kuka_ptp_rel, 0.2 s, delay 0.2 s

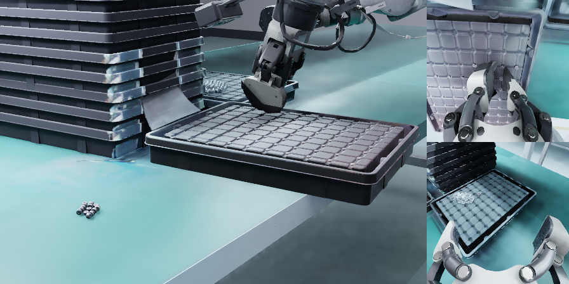R joints -134 -77 114 -106 -81 -31 -21, 260 -342 123, 93 26 -24, 27 -96 2, 121. L joints 81 -85 -38 -103 90 29 -81, 267 -15 56, 28 -12 -95, -39 -92 0, 8. Camera 288 767 233, 6 -96 -29, -100 -7 0

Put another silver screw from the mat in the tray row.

L: PTP_REL {A1 -1.05, A2 5.68, A3 -5.46, A4 -1.09, A5 -7.74, A6 -7.43, A7 1.56}
L: GRIP(7.4)
